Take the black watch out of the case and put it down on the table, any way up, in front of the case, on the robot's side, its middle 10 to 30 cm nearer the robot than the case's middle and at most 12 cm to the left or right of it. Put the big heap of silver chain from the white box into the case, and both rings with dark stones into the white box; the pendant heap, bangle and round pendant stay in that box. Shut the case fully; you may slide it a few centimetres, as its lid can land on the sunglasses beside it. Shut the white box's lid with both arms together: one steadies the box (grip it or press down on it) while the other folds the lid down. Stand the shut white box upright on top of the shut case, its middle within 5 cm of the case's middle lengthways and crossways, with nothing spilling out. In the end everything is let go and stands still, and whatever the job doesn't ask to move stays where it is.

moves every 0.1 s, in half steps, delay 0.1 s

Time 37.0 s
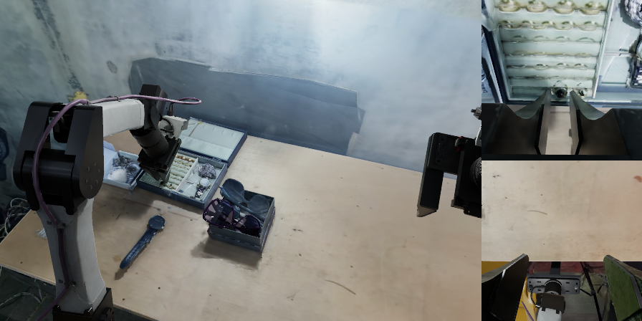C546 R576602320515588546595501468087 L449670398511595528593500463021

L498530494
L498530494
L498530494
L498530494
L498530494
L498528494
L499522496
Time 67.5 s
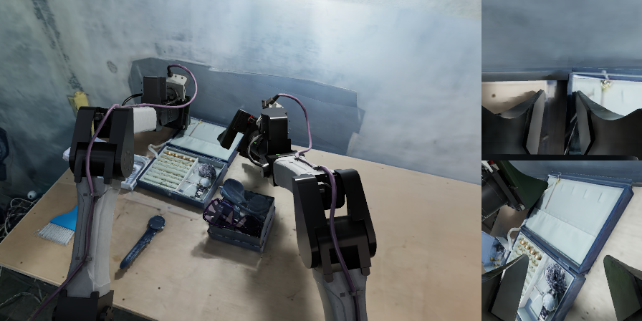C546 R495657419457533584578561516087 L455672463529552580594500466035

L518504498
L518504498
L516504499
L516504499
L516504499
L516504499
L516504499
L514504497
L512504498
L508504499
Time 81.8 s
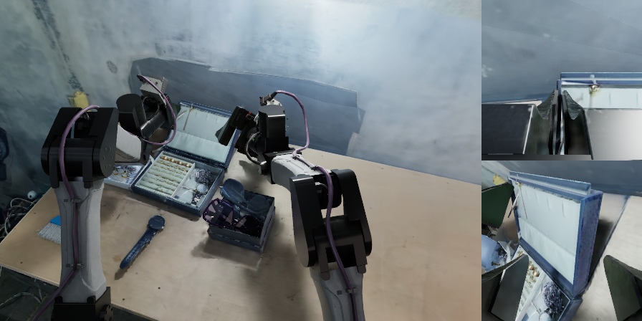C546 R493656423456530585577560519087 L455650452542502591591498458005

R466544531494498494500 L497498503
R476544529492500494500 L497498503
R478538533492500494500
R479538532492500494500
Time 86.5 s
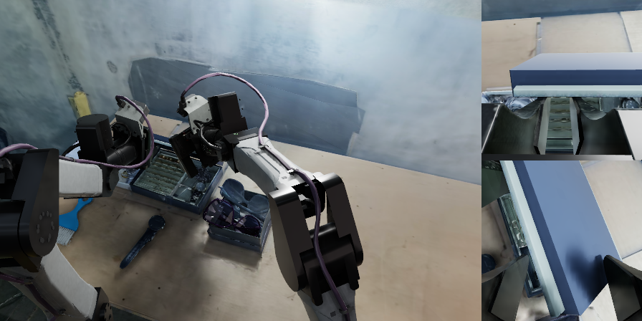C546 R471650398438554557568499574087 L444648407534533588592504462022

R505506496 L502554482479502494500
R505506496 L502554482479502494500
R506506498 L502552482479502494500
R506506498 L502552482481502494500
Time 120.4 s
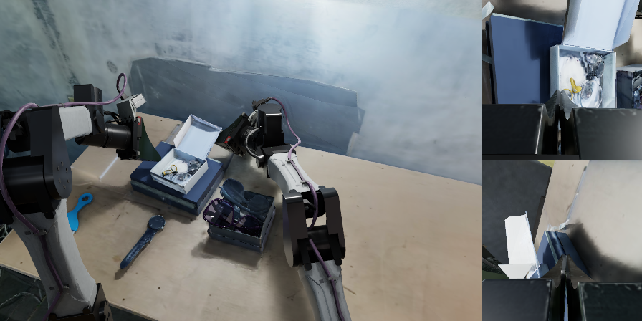C546 R480660427427523564543588517000 L448656404566560545575448459000

R497512503496504501500 L502524493496498506500
R499512503496504499500 L502524493494498506500
R499512503496504499500 L502524493494498506500
R497512503496504499500 L502524493494498506500
R499512503496504501500 L502526493494498506500
R497510503 L502524493494498506500
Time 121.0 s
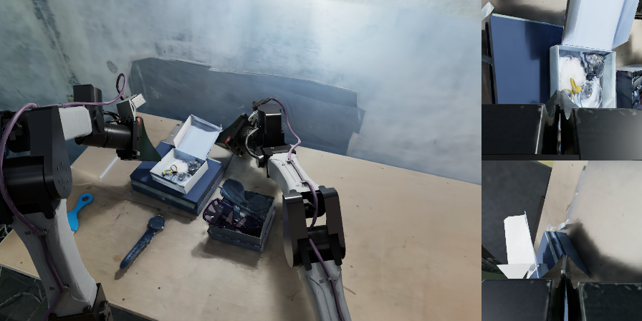C546 R480660426427524564543589517000 L448656404567560545574448459000

R497510503 L502526493494498506500
R497510503 L500524494494498506500
R497510503 L502524493494498506500
R497510503 L500524494494498506500
R497510503 L502524493494498506500
R497510503 L502526493494498506500
R497508503 L502524493494498506500
R499502503 L502524493494498506500
L500526494494498506500
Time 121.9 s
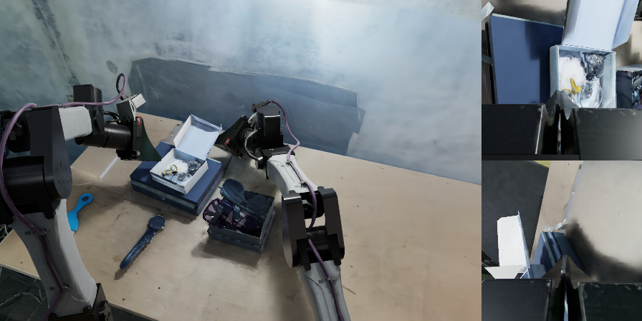C546 R480662427428525565543589515000 L448656404567560545574448459000

R501494502 L502524493494498506500
R501494502 L502524493494498506500
R501494502 L500524494494498506500
R501494502 L500524494494498506500
R501494502 L502526493494498506500
R501494502 L502524493494498506500
R501494502 L502524493494498506500
R500472500504500499500 L502524493494498506500
R501450496505498496500 L504522492494498506500
R500434494511496494500 L504522492494498506500
R499418492512492492500 L504522492494498506500
R497400486518490490500 L504522492494498506500
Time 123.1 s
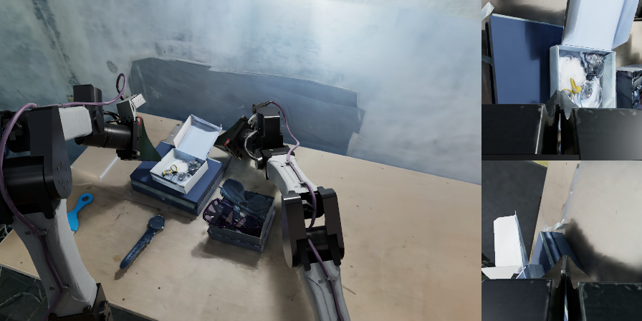C546 R480663426428526565544589514000 L448656404567560545574448459000

R494380483523486488500 L504522492494498506500
R490364478530484488500 L504522492494498506500
R486364471532482487500 L504522492494498506500
R483376462537478479500 L504522492494498506500
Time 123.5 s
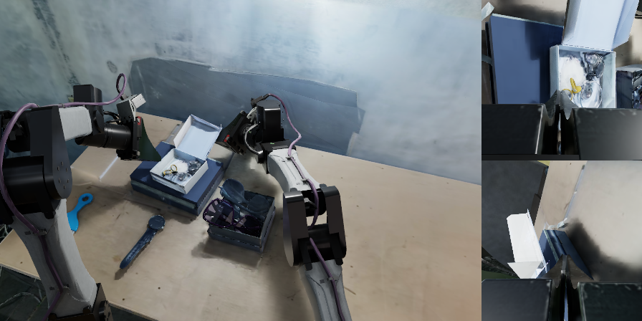C546 R480657426428526564548585519000 L448656404567560545574448459000

R477392453539474472500 L504522492494498506500
R472404444545470464500 L504522492494498506500
R468408439549466458500 L504522492494498506500
R465414434551464453500 L504522492494498506500
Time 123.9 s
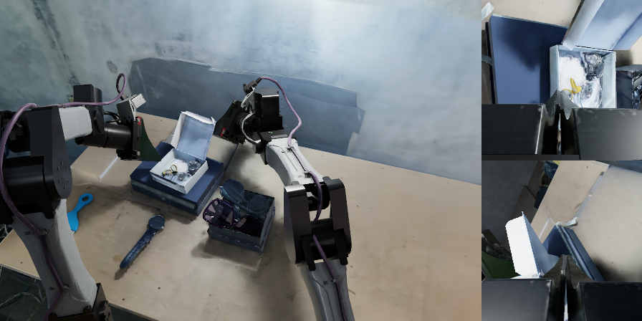C546 R478648422427527562557574536000 L448656404567560545574448459000

R463420430555464451500 L504522492494498506500
R464432426550466453500 L504522492494498506500
R466440425545472457500 L504522492494498506500
R470450430541476460500 L504522492494498506500
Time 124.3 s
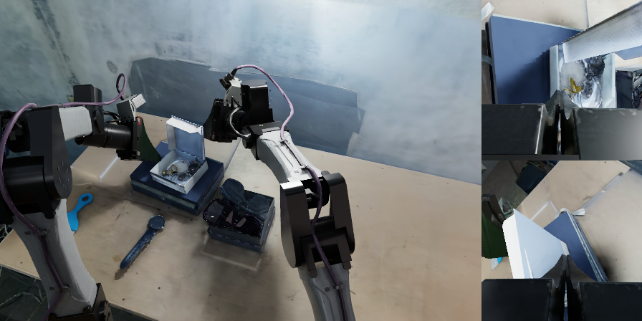C546 R472643413423531556563550559000 L448656404567560545574448459000

R473458433541480460500 L504522492494498506500
R477468440540482463500 L504522492494498506500
R481472445540482463500 L504522492494498506500
R484478455538484468500 L504522492494498506500
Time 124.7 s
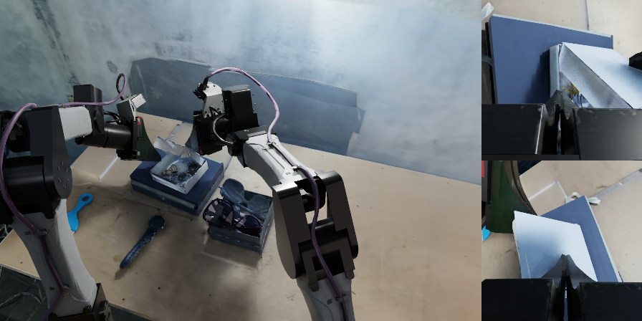C546 R466645402424538552563530571000 L448656404567560545574448459000

R489480462535486471500 L504522492494498506500
R493482468530488477500 L504522492494498506500
R493482475525492481500 L504522492494498506500
R496480482523494486500 L504522492494498506500
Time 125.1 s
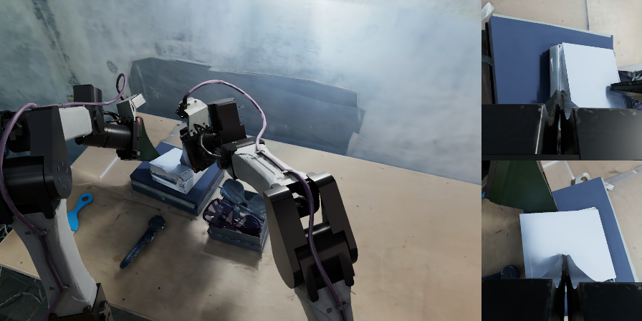C546 R463652395426545550561515578000 L448656404567559545574448459000

R495478487520494489500 L504522492494498506500
R495482487518494490500 L504522492494498506500
R494494483513494489500 L504522492494498506500
R494502483511494488500 L503522490494498506500
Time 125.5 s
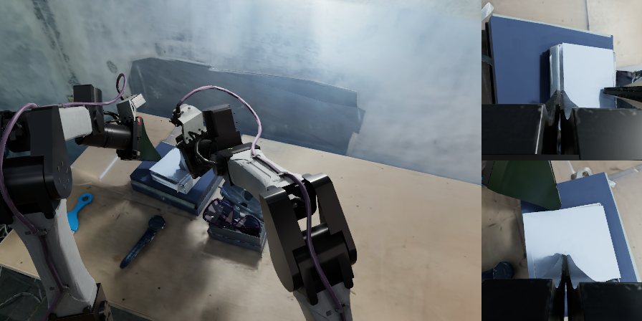C546 R463654394427546551561507579000 L448656404567559545574448459000

R495508480507492489500 L504522492494498506500
R495508480503494490500 L504522492494498506500
R497508480501494491500 L503522490494498506500
R497506480500496494500 L503522490494498506500
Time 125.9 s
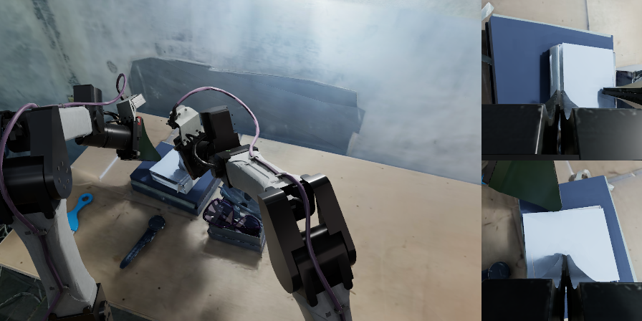C546 R462654394428546552560503580000 L448656404567559545574448459000

R497506480500496494500 L504522492494498506500
R499506479500496494500 L503522490494498506500
R499506479498496494500 L504522492494498506500
R499506479498496494500 L503522490494498506500
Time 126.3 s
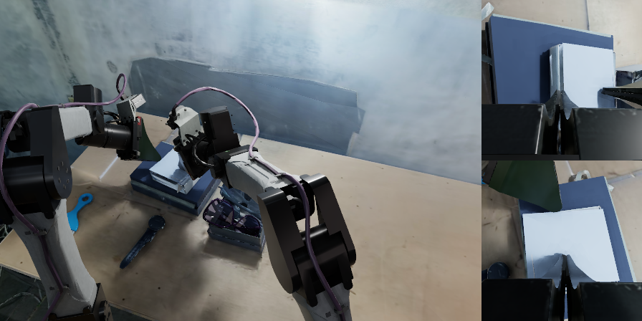C546 R462654394428545553560502580000 L448656404567559545574448459000

R499506479498496494500 L504522492494498506500
R499506479498496494500 L503522490494498506500
R499506479497496492500 L503522490494498506500
R499506479497496492500 L504522492494498506500
R499506479498496494500 L503522490494498506500
R499506479498496494500 L504522492494498506500
R499506479498496494500 L504522492494498506500
R499506479498496494500 L503522490494498506500
R499506479498496494500 L504522492494498506500
R499506479496496495500 L503522490494498506500
R500506481494496496500 L503522490494498506500
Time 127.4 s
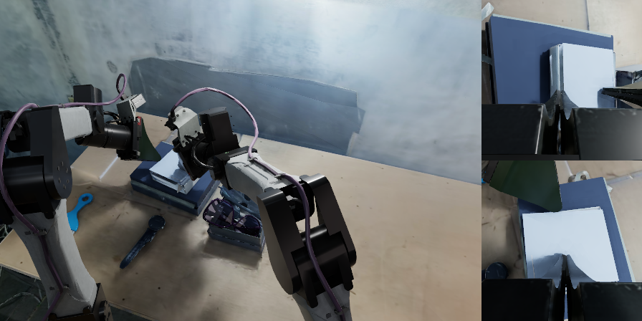C546 R462654394429545554560499580000 L448656404567559545574448459000

R500508483492496496500 L503522490494498506500
R500508483492496496500 L503522490494498506500
R500506483491498499500 L503522490494498506500
R500508483491498499500 L503522490494498506500
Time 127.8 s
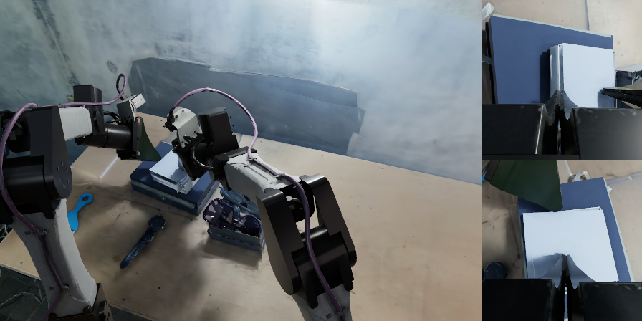C546 R462654394429545554559498580000 L448656404567559545574448459000

R500508483491498499500 L503522490494498506500
R500506483491498499500 L503522490494498506500
R500506483491498499500 L504522492494498506500
R500508483491498499500 L503522490494498506500
R500508483491498499500 L503522490494498506500
R500514483491498499500 L503522490494498506500
R500522483491498499500 L503522490494498506500
R500528483491498499500 L503522490494498506500
R500534483490498497500 L503522490494498506500
R500534483489498498500 L503522490494498506500
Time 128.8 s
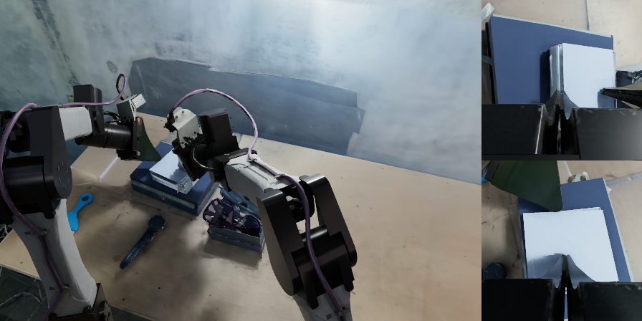C546 R462654394429544554559497580000 L448656404567559545574448459000

R500534483489498498500 L503522490494498506500
R500534483489498498500 L503522490494498506500
R500534483489498498500 L503522490494498506500
R500532483489498498500 L503522490494498506500
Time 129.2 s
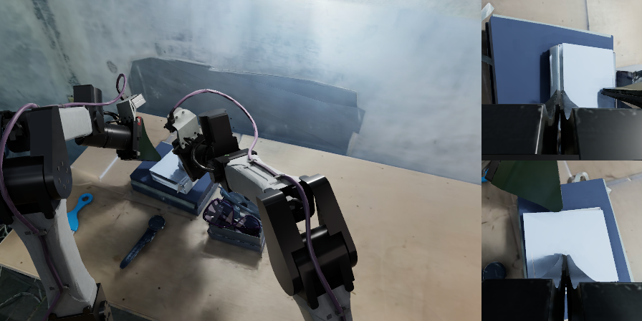C546 R462654394429544554559497580000 L448656404567559545574448459000

R500532483489498498500 L504522492494498506500
R500532483488498496500 L502502493494498506500
R500532483488498496500 L500482494494498506500
R500534483488498496500 L498462494494498506500
R500534483488498496500 L497442497494498506500
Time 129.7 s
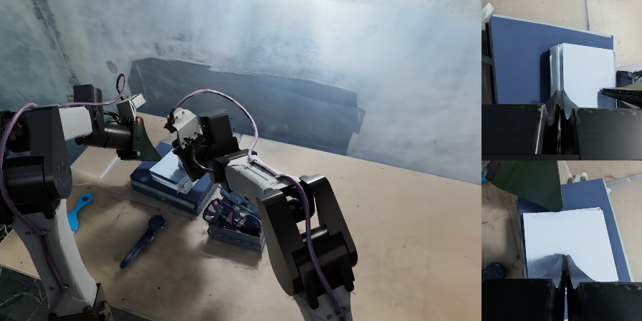C546 R462654394429544554559497580000 L448656404566560545575448459000

R502508482488498496500 L486420503
R504474488491498499500 L474402511
R506452487491498499500 L462396511
R509426489491498499500 L453404505
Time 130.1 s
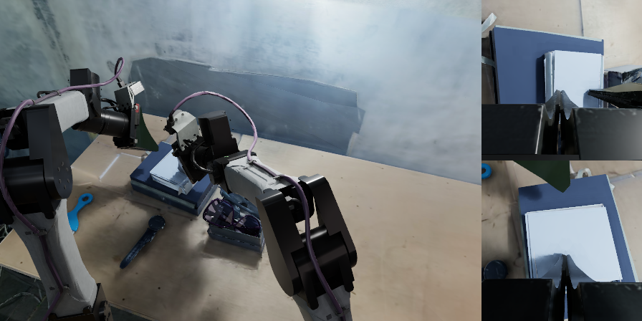C546 R462655393429546553559498581000 L447646407565562544576449459000

R521408480494498500514 L440424487493498498527
R530386475501498502513 L435440470490500497527
R549374464506498506535 L433448453490502495540
R567376456511498507525 L432448449494502494531
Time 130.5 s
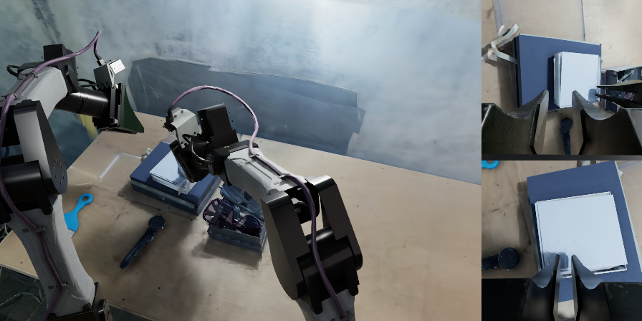C546 R464651388431553549559502581017 L437635408563563546578451460031

R580396443507498508540 L435448446496504493540
R587414445506498506525 L437446446496504493536
R585422445504496507540 L462458456496506493523
R580422443504494507526 L488470466496506493508
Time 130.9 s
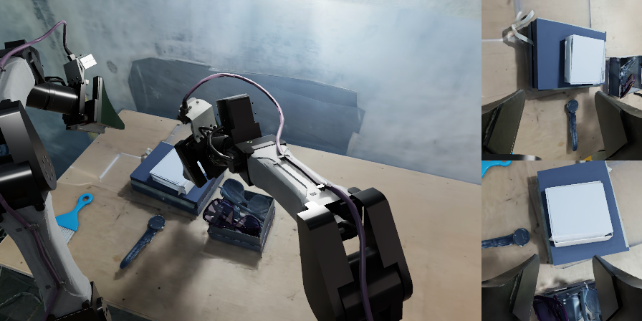C546 R475639379431552551560501580066 L424629404562563546578452461083

R552432461507494508515 L508480474496506493500
R526448478507494508500 L511480482497504492500
R508462493504494507500 L509478489500502494500
R505474496504494505500 L508478491500502494500
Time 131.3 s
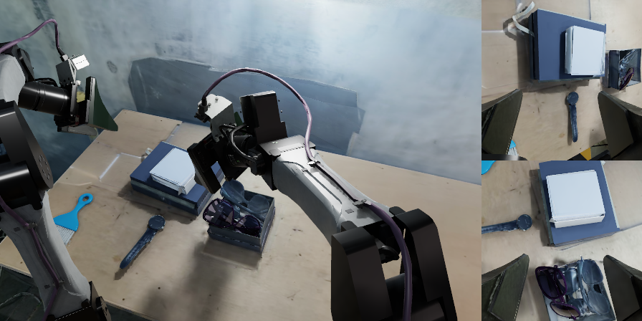C546 R483633373431550552560500580086 L422629401563564544578451461087

R504474499504494505500 L508478491500502494500
R502472499504494507500 L508478491500500494500
R503470501504496507500 L508476493500500494500
R503470501504496507500 L506476494500500494500
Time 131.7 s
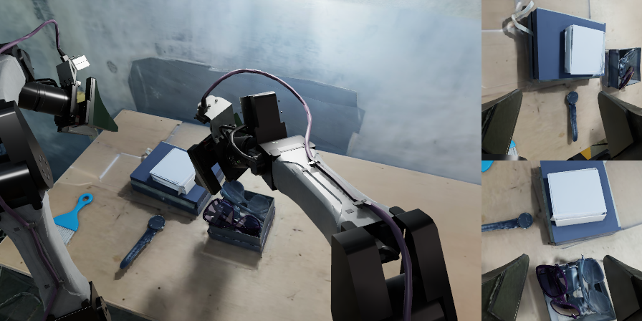C546 R483633373431551551560500580086 L422629401563564544577450461087

R503470501504496507500 L508476493500500494500
R504470501504496507500 L506476494500500494500
R504470501504496507500 L506476494500500494500
R504470501504496507500 L506476494500500494500
R503470501504496507500 L506476494502500493500
R503470501504496507500 L508476493502500493500
R503472501504496507500 L506480494
R505472502504496507500 L506482494
R505472502504498505500 L506482494
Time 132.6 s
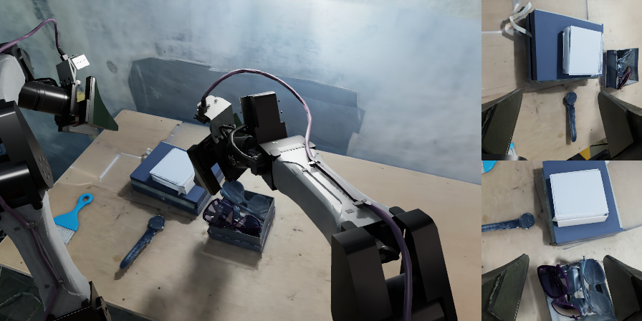C546 R483633372430551550559501581086 L423628401564563544577450460087

R506472504504498505500 L506482494
R506472504506498504500 L506482492
R506472506506498504500 L504482492
R506470506506498504500 L504482492
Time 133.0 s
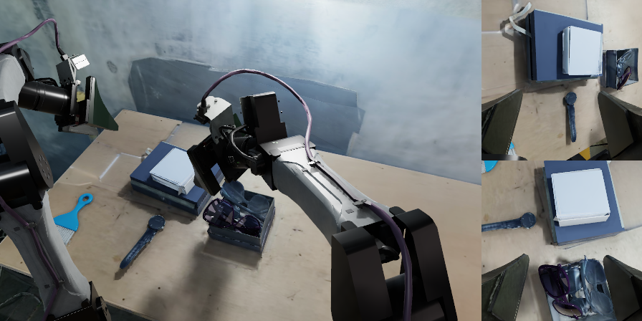C546 R483633372430551550558501581086 L423628401564563544577449460087

R506470506506498506500 L506482494
R506470506506500506500 L506482494
R506470506506500506500 L506482494
R506470506506500506500 L504482494
R506470506506500506500 L504482494
R506470506506500506500 L504482492
R504472507506500504500 L504482494
R502474506506498504500 L506482494
R498480505505498502500 L506482494
R498482505 L504482494
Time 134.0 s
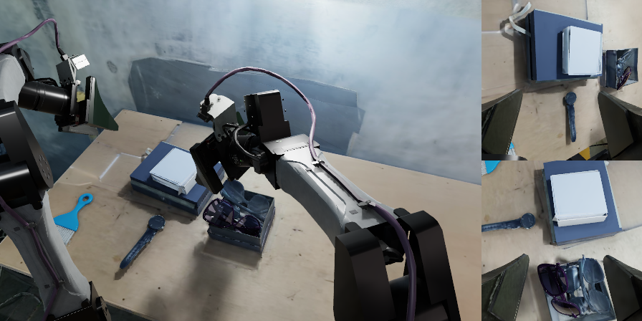C546 R484632372429550550558502581086 L423628401564563544577449460087

R498482505 L504482492
R498482505 L504482492
R498482505 L506482494
R498482505 L506482494
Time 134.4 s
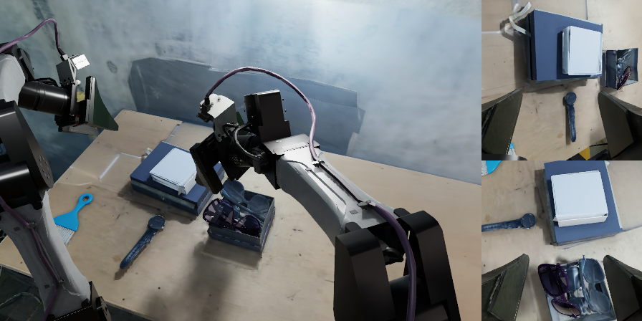C546 R484632372429550550558502581086 L423628401564563544577449460087

done
